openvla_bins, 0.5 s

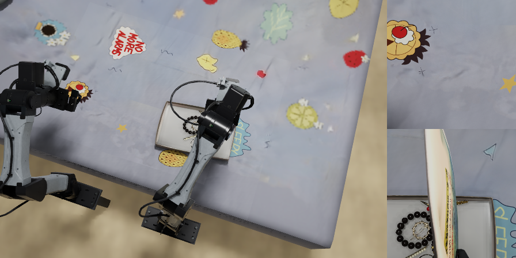R 88 -73 1091, 6 -32 95, 98 18 -1, 7. L -417 -115 1132, 15 -18 97, 95 29 -10, 98. Camera 1366, 0 -29 -96

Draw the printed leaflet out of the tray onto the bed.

128 128 129 128 128 128 0 128 128 128 128 128 128 255
